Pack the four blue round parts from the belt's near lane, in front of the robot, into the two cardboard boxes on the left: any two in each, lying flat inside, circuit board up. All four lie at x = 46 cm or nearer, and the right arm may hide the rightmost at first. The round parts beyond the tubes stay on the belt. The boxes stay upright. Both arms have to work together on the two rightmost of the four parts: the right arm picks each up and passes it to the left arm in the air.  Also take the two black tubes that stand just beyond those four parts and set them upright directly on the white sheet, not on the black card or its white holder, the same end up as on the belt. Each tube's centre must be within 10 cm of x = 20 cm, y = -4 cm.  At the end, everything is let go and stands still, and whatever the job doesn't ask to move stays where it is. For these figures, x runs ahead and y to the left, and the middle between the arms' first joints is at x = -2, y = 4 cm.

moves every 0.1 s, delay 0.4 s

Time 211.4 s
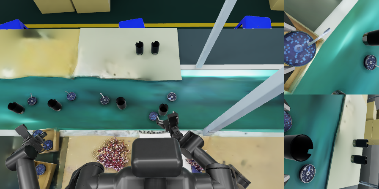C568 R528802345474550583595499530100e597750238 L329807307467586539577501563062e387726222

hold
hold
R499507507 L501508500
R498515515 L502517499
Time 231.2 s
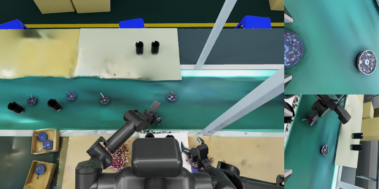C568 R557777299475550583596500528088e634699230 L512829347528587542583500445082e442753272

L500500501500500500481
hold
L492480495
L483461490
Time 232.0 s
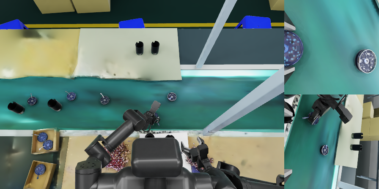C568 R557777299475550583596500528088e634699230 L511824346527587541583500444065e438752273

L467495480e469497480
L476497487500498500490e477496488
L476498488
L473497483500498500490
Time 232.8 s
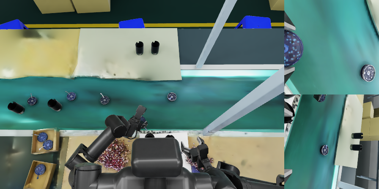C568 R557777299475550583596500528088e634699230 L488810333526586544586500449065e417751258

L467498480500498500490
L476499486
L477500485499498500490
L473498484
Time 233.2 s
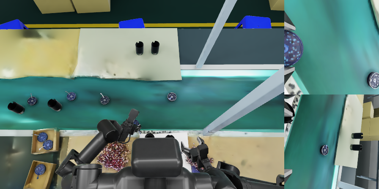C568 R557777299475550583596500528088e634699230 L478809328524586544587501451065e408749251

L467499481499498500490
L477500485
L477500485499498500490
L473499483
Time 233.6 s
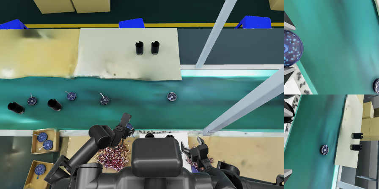C568 R557777299475550583596500528088e634699230 L468808322523586545589500454065e399743243

L466500479500498501490
L476501484
L477501483499499501490
L473499483499498500490
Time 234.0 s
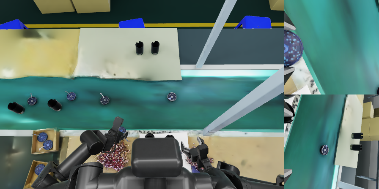C568 R557777299475550583596500528088e634699230 L457807316523586545590500456065e390734237

L467501479499498500490e483465484
L477502483e490476488
L477502481498498501490
L473499482
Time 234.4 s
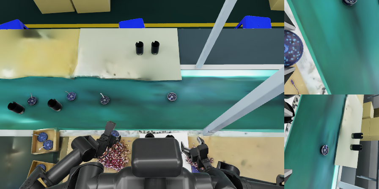C568 R557777299475550583596500528088e634699230 L447807310521586547591500459065e383723231

L468501478499498500490
L477503481
L476504479498498501490
L471500482
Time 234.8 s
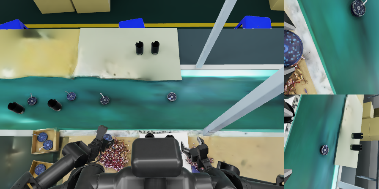C568 R557777299475550583596500528088e634699230 L436806304520586547592500461065e378712226

L466501478499497501490
L475502483498497501490
L476501484499497500490
L471499484
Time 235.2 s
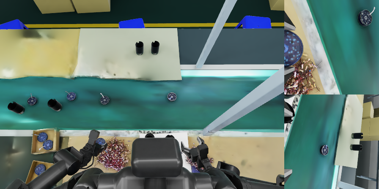C568 R557777299475550583596500528088e634699230 L426806298519586548593500462065e376703220

L465501479499497501490
L475501485499497501490
L476500486
L472499485500498500490
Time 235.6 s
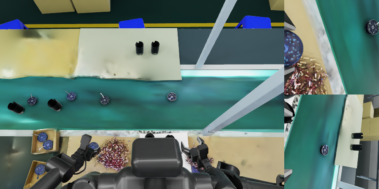C568 R557777299475550583596500528088e634699230 L416806291518586548594500465065e378698211

L465500481500496501490
L475500486
L475500486
L471499485500498500490
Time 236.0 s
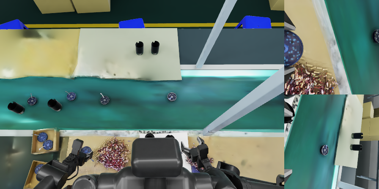C568 R557777299475550583596500528088e634699230 L405806285517586548594500467065e381694204

L465500481499497500490e510496485
L476500486e508498489
L475499488501497501490
L471498486
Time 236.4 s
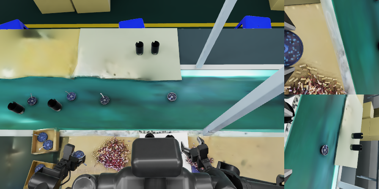C568 R557777299475550583596500528088e634699230 L395806279515586548595500470065e384691198

L465500481499497501490
L475500487
L476499488500498501490
L472499485501498500490
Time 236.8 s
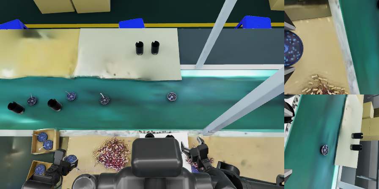C568 R557777299475550583596500528088e634699230 L384806272515586549596500472065e387690194

L466500481500497501490
L476499488
L476499489500498500490
L471499486501498500490
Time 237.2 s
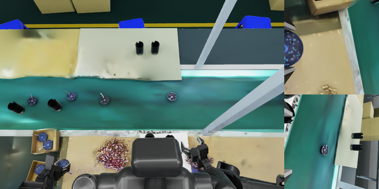C568 R557777299475550583596500528088e634699230 L374806266513587548597500475065e388689193

L465499483501497501490
L477499488
L477500488500498500490
L473500486500498500490
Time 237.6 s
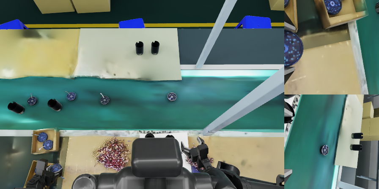C568 R557777299475550583596500528088e634699230 L363806260512587549597500477065e389689192

L469500484500497500490e502513500
L478500489e502511499
L480499492
L482499493501499501490
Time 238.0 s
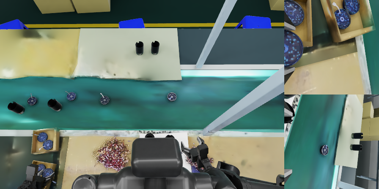C568 R557777299475550583596500528088e634699230 L352805253510587549598500480065e389692192

L484500492
L488500494500499500490
L489500495
L492500497
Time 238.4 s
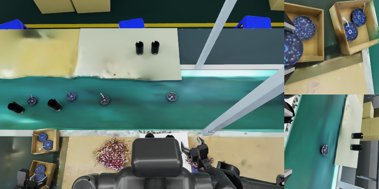C568 R557777299475550583596500528088e634699230 L343805248509586549598500482065e390696192

L493500498
L494500498
L493500498500499500490
L493500497
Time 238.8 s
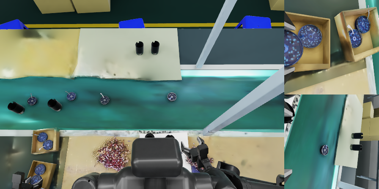C568 R557777299475550583596500528088e634699230 L338805245508587549599500484065e389698193

L496500499
hold
hold
hold
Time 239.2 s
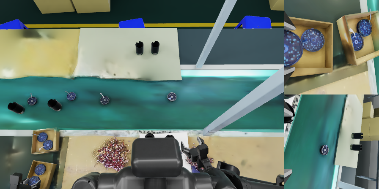C568 R557777299475550583596500528088e634699230 L335805244507587549599500484065e389699194

hold
L500510500
L499520499
L500525500
L500522502
L501518503
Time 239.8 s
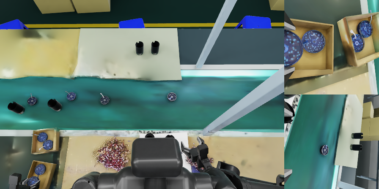C568 R557777299475550583596500528088e634699230 L334806243507587549599500485065e389700195

L500515503
L500512502
L500509502
L500508501
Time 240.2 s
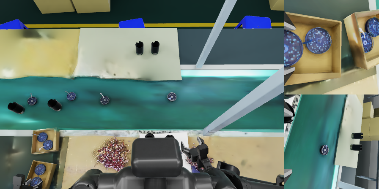C568 R557777299475550583596500528088e634699230 L334815243507587549599500485065e389708198

L501508501
L501508501
L501506500
L500504500500499500514
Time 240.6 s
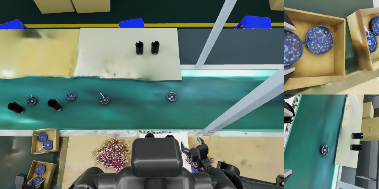C568 R557777299475550583596500528088e634699230 L334819243507587549599500485065e389713200

L500504500500500500506
L500503499
hold
hold
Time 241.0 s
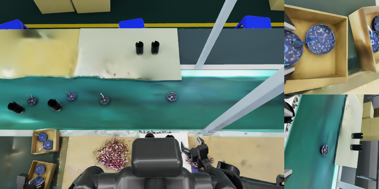C568 R557777299475550583596500528088e634699230 L334822243507587549599500485065e390716202

hold
L501496499
L501491500
L499468499
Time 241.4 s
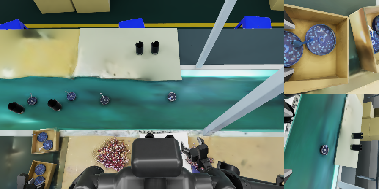C568 R557777299475550583596500528088e634699230 L334823243507587549599500485070e390716202

L498448499
L498440495499500500520
L499441493498500500520
L499465493498500501513
L499488495
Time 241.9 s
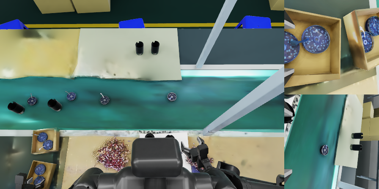C568 R557777299475550583596500528088e634699230 L335814245508586551599500485070e389709198

L500499498
hold
hold
hold
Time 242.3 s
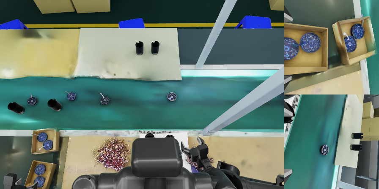C568 R557777299475550583596500528088e634699230 L335796243508586550599500485090e389692192

hold
hold
hold
hold
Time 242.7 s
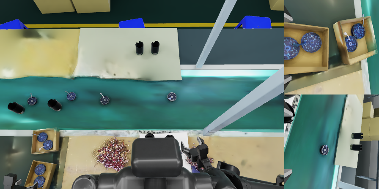C568 R557777299475550583596500528088e634699230 L335796243507587549599500485090e389691192

hold
hold
hold
hold
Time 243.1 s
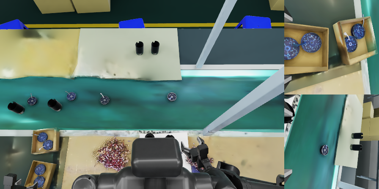C568 R557777299475550583596500528088e634699230 L335796243507587549599500485090e389691192

hold
hold
hold
hold
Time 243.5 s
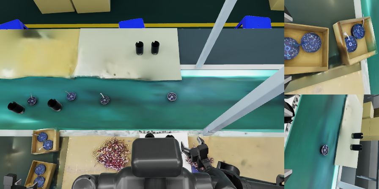C568 R557777299475550583596500528088e634699230 L335796243507587549599500485090e389691192

done
